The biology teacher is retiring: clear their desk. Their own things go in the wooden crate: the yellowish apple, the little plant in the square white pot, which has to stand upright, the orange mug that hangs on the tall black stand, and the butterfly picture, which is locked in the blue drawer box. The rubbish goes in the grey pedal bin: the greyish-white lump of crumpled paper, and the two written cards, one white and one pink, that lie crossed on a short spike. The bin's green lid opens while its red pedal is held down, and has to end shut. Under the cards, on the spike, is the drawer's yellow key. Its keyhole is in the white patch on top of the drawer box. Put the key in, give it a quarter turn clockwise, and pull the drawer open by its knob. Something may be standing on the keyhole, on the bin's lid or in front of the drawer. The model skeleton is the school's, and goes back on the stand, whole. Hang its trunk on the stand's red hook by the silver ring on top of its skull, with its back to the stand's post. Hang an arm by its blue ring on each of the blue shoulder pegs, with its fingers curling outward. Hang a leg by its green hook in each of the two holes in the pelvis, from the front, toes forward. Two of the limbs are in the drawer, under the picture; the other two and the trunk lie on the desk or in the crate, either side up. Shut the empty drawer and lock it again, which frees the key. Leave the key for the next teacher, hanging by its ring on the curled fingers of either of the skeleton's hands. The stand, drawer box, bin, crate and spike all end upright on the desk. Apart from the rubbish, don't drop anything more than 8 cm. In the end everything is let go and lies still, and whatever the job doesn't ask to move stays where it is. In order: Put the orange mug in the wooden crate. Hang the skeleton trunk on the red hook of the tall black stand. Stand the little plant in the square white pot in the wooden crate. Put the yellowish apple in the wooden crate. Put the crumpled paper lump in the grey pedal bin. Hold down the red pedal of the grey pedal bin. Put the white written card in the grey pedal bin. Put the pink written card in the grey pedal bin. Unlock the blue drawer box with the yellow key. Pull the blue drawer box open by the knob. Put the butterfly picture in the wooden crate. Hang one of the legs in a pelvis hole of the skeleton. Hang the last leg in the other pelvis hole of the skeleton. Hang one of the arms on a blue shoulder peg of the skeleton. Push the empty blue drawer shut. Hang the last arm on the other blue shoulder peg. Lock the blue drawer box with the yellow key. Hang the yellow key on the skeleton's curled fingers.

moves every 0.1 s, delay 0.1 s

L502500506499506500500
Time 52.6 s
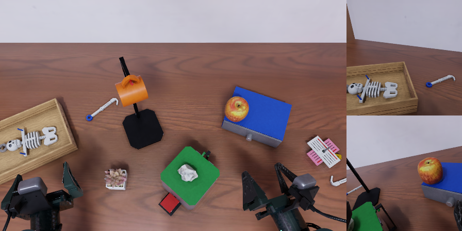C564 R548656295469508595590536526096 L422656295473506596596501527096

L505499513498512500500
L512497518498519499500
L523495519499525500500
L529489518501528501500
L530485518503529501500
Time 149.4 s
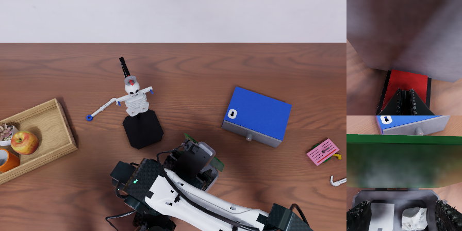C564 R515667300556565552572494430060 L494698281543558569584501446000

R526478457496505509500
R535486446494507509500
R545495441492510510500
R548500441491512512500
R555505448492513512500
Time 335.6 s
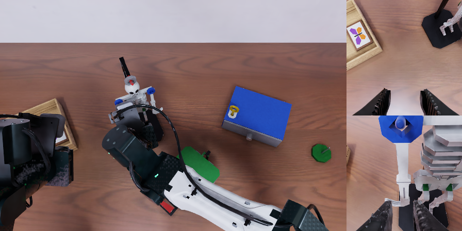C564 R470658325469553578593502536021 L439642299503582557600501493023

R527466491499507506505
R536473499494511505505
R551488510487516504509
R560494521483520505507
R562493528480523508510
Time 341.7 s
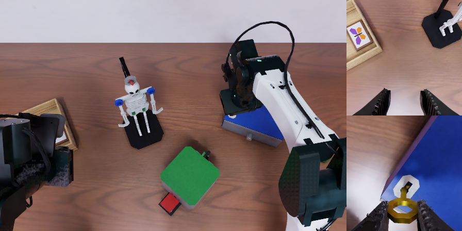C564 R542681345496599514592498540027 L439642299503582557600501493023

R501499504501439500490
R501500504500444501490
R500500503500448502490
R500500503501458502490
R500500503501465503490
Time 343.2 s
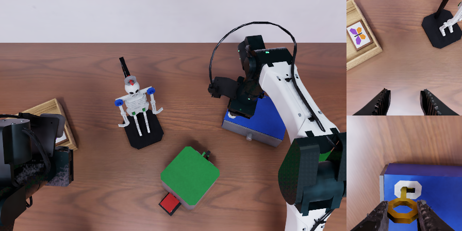C564 R542681345489599507536497593027 L439642299503582557600501493023

R500500502499503503490
R499500502499503503490
R498500502499502503490
R498499501
R498499501
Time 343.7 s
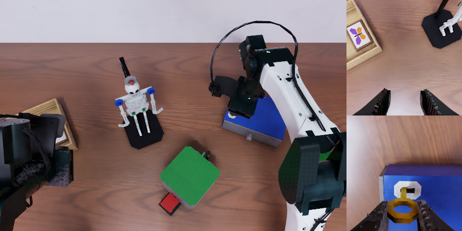C564 R542681345488599507539499592027 L439642299503582557600501493023

hold
hold
hold
hold
R499500501501500500521
R499500501501500500521
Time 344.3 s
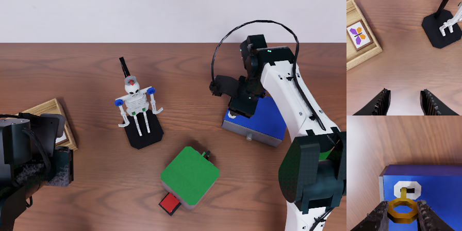C564 R542681345487599506539500592029 L439642299503582557600501493023

R500500500500500500517
R502500499
R503500500
R503500500
R506494495
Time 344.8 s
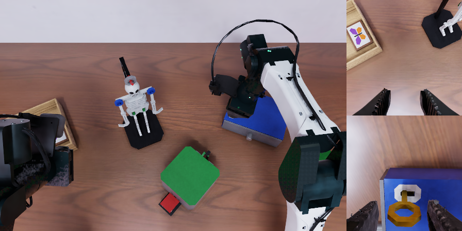C564 R542681346485599507539500592047 L439642299503582557600501493023

R508488490498501498500
R507482492503506499500
R504475498509510501500
R500471495515519504495
R498470490518526506495
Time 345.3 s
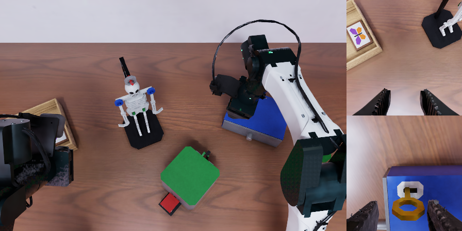C564 R542678345484598514546495589045 L439642299503582557600501493023

R497473484520533508493
R495479482520538510500
R494485480519541512494
R497490480518544513500
R501500480517546513495
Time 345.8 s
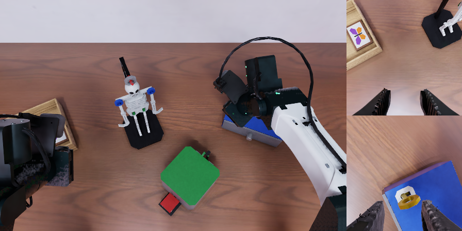C564 R537670343485584552580479557034 L439642299503582557600501493023

R504508481517547512500
R509514483518548512495
R513515485519550511500
R519508487521550511500
R522501490523550511500
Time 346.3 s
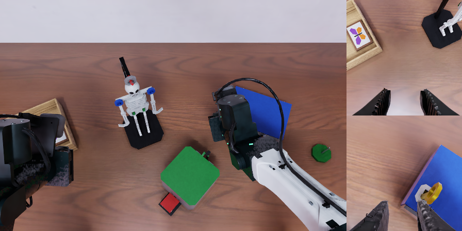C564 R533674339508563577599489498028 L439642299503582557600501493023

R526502492520544509500
R528508493516538506500
R528512496511528503500
R525513500507519500500
R519513501504512499500
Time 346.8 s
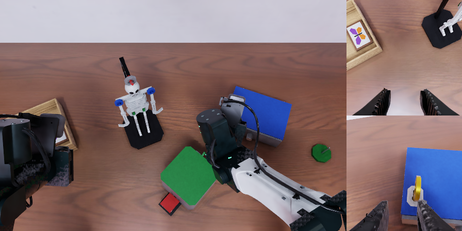C564 R537676341530551580593501464028 L439642299503582557600501493023

R515513502502507498500
R513508500501505498500
R513505497500504498500
R512502496500504498500
R511502496501504498500
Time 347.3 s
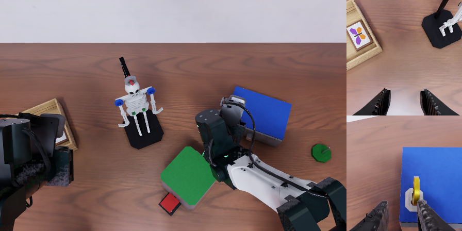C564 R538679342532550581592503462028 L439642299503582557600501493023

R511501496501504498500
R511502495500504498500
R510503495499503497500
R507502496500502498500
R505500497
R502499498
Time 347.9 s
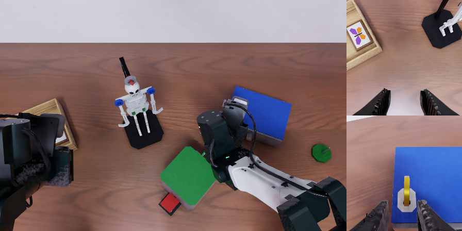C564 R540680341535550579591501459028 L439642299503582557600501493023

R500497500
R499497501
R499497501
R499497501
R499498500
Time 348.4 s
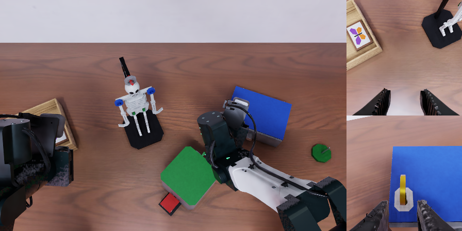C564 R541680341536549579591501459028 L439642299503582557600501493023

R499498500
R499498500
R499498500
R500498500
R501504502
R503509504499500500500
R505514505
R504519506497500499500
R502523507496499499500
R501523507496499499500
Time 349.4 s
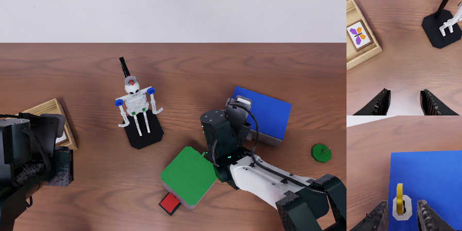C564 R542681343537547580590502457028 L439642299503582557600501493023

R501520507497499499500
R499517507
R499515506497498500500
R498513506498498500500
R498510505
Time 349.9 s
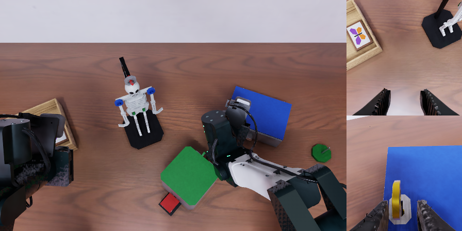C564 R543684345537547580590502457028 L439642299503582557600501493023

R497511503497498500500
R498511503497499500500
R498511503497499500500
R498511503497499500500
R498507503
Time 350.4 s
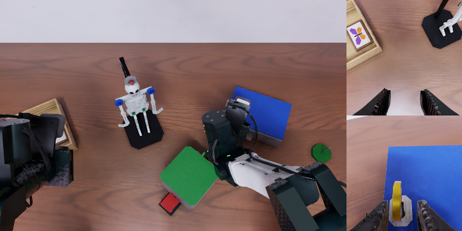C564 R543687345536549579591501458028 L439642299503582557600501493023

R497502503
R498498504
R498498503
hold
hold
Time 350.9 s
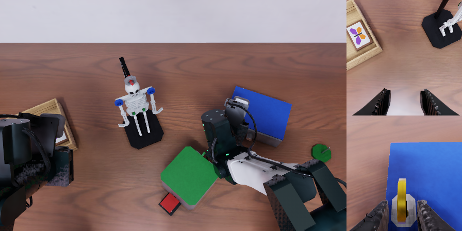C564 R543686346536549580591501458028 L439642299503582557600501493023

hold
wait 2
R500500500500500500472
R500500500500500500472
R500500500500500500492
hold
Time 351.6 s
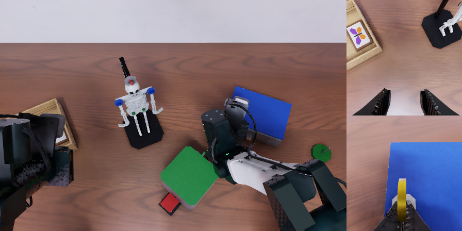C564 R543687346536549579591501458004 L439642299503582557600501493023

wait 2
R500492500
R500485501502500501497
R500480501
R499476501503500501497
R499470502504500502497
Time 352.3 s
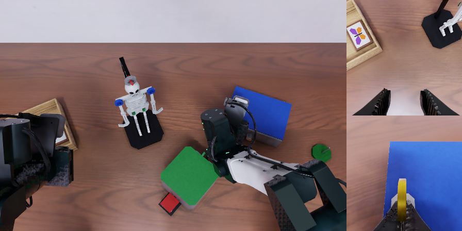C564 R543686346536551578591499458004 L439642299503582557600501493023

R498466502505500502497
R499463502506500502497
R499462502505500502497
R499469501504500501497
R499476501503500501497
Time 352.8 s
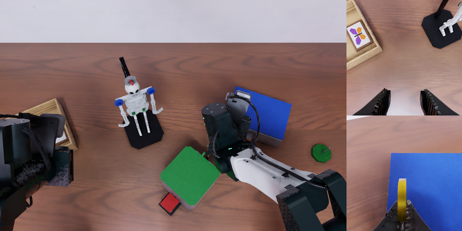C564 R543679346536551578591499458004 L439642299503582557600501493023

R499482500
R499484500503500501497
R499483501504500502497
R499483501504500502497
R499486501504500502497
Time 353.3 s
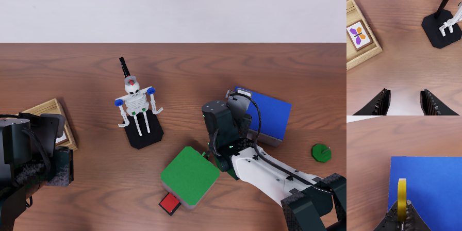C564 R543676346536551578591499458004 L439642299503582557600501493023

R499492501
R499498500
hold
hold
R486493488501495502497
R472488476501491504497
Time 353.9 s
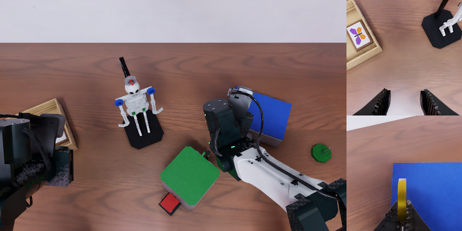C564 R542673346535549580591501459004 L439642299503582557600501493023

R457485464501486506497
R451492458499484508497
R445502459497483509497
R439507461496482509497
R432512467496482509497
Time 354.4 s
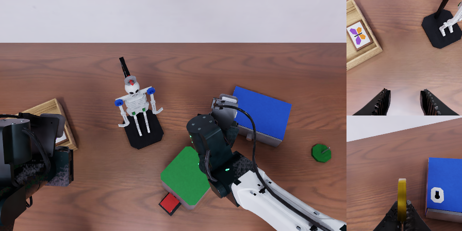C564 R520662333511547588597513481004 L439642299503582557600501493023

R429514471496482510497
R428513476495482510497
R424512481495482510497
R421511485495482510497
R421512486495481510497
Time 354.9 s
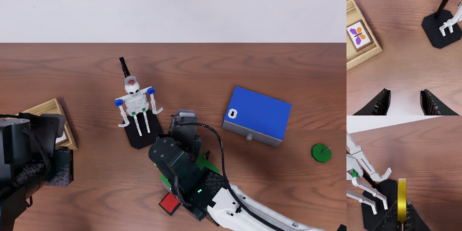C564 R487662323479547586596527508004 L439642299503582557600501493023

R422517491495481509497
R423521494494480508497
R430528498494481506497
R436532500493481506497
R454532501494484504497
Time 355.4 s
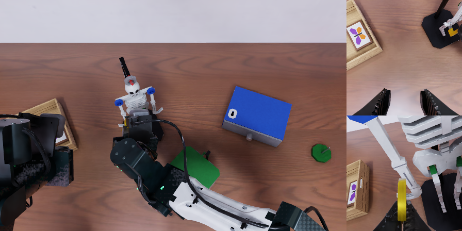C564 R460665325455545577587540528004 L439642299503582557600501493023

R469530501494486502497
R485524501496490500497
R493520502497492499497
R498519503498495498497
R499520502497497497497
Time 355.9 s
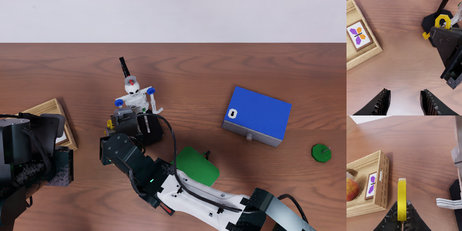C564 R455667325446544571582544535004 L439642299503582557600501493023

R499522500497498497497
R500522500497498496497
R500522500497498496497
R500522500497499496497
R500518500498499497497
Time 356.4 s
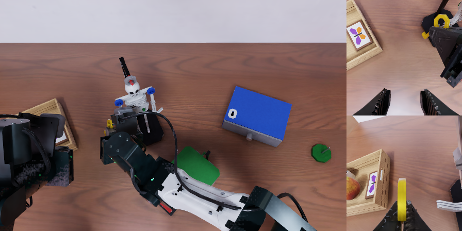C564 R454669325445546570582544536004 L439642299503582557600501493023

R501510500
R501504500
R501502500
R501503500
R501503500
R501503500
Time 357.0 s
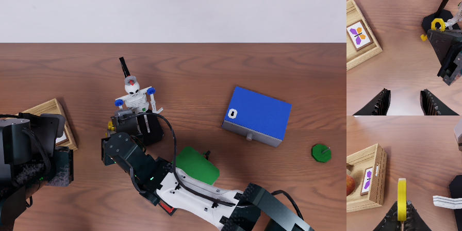C564 R454671325445547569583543536004 L439642299503582557600501493023

R501503499
R501502499
R501502499
R501502499
R501502499
R501502499
R503502501
R506503502499501500497
R508503503498501501497
R508503503
R506500502499501503497
R504498501499500503497
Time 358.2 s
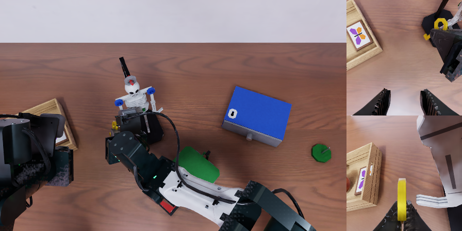C564 R457674326446547569583543535004 L439642299503582557600501493023

R503498500
R501496500
R500495499
R500495499
R500495499
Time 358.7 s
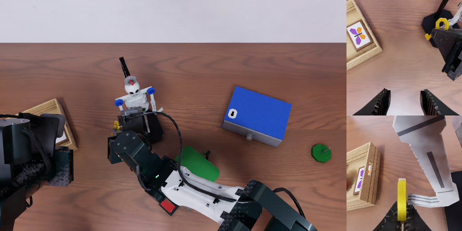C564 R457674326445548569583544535004 L439642299503582557600501493023

R500495499
R500494500
R500494500
R500494500
R500494500
R500494500
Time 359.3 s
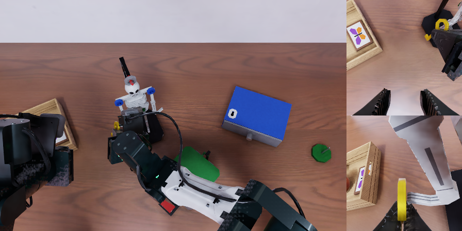C564 R457674326445548569582545534004 L439642299503582557600501493023

R500494500
R500495500
R500497500
hold
hold
hold
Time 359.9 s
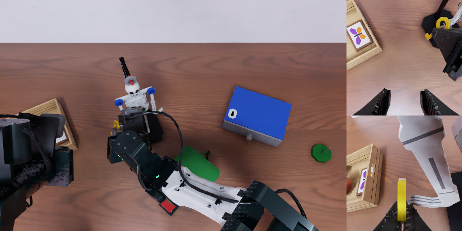C564 R457673326445547569582545534004 L439642299503582557600501493023

R502501501
R504502501
R505502502
R504501502
R503501502501501499497
R503502501501502498497
R504503501501503498497
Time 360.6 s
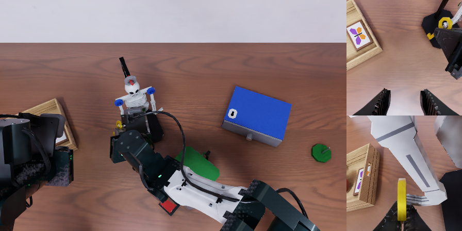C564 R459674327445548569582545534004 L439642299503582557600501493023

R505503502501505497497
R504503501501504497497
R503502501501503498497
R502502501
hold
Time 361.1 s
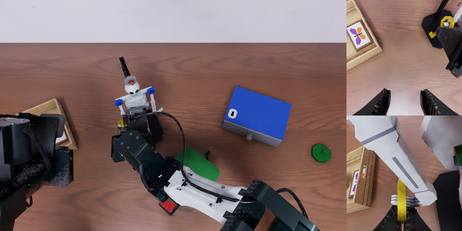C564 R460674328448548571584544532004 L439642299503582557600501493023

hold
hold
R500502499
R499502499
R499502498
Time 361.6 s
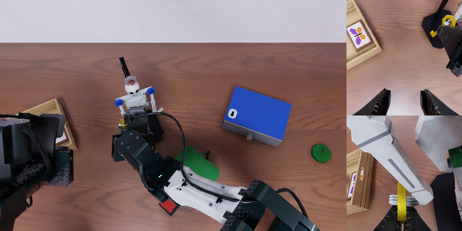C564 R461674328450548572585543530004 L439642299503582557600501493023

R498502498
R498502498
R498502498
R499502499
hold
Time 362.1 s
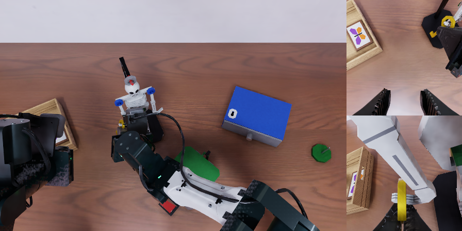C564 R460674328450548572585543531004 L439642299503582557600501493023

hold
hold
R500501500500500500518
R500501500500500500518
R500501500500500500512
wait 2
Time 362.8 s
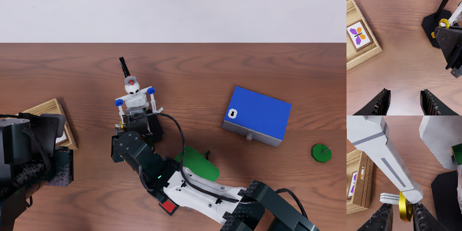C564 R460674328450548572585543531021 L439642299503582557600501493023

hold
R504491495501500501500 L500500500500500500512
R508480489502500502500 L500500500500500500512
R514475483 L500500500500500500520
R518470481502500503500 L500500500500500500515
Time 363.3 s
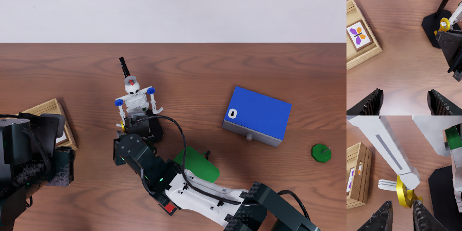C564 R463673324450548572585543531021 L439642299503582557600501493042

R530473480501500499500 L500500500500500500519
R540478479499499495500 L500500500500500500512
R551477479498495489513 L500500500500500500506
R556473480498491485513
R563473480498486481517
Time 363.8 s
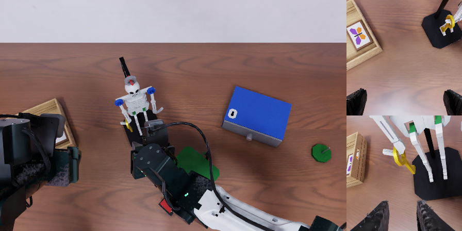C564 R481667314455559567589533530033 L439642299503582557600501493061

R564477477498482478511
R561484474496479476515
R556490473496477476510
R542491477496478480511
R531488483498479484506
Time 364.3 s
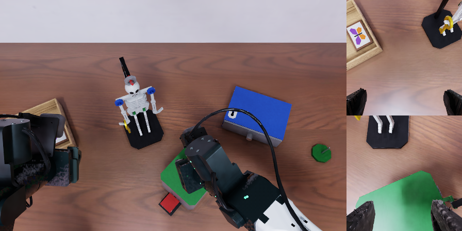C564 R511666301470582549590506544057 L439642299503582557600501493061

R513484494502484492500
R501482502504489499500
R496483505504493502500
R496484505504496503500
R496484505503497503500
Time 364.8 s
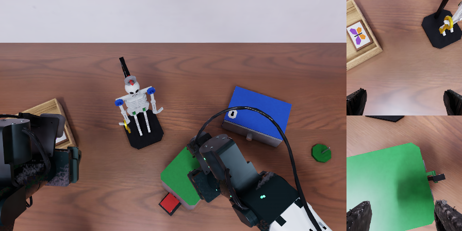C564 R515665298472586544584499555059 L439642299503582557600501493061

R497485505503498503500
R497487504503499503500
R498493502
R499496502
R500498502
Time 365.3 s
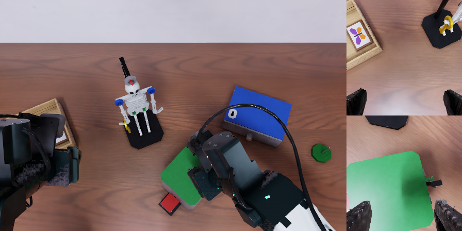C564 R514662299469584546583500556059 L439642299503582557600501493061

R500499502
R500500501
hold
hold
hold
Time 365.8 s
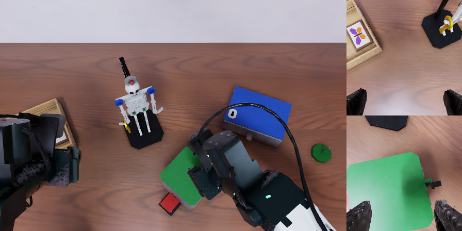C564 R514662299469583546583500556059 L439642299503582557600501493061

hold
hold
hold
hold
hold
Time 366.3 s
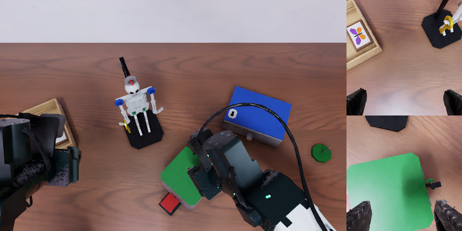C564 R514661299469583546583500556059 L439642299503582557600501493061

hold
hold
hold
hold
hold
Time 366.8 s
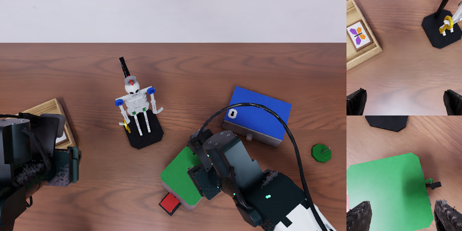C564 R514661299469583546583500556059 L439642299503582557600501493061

done
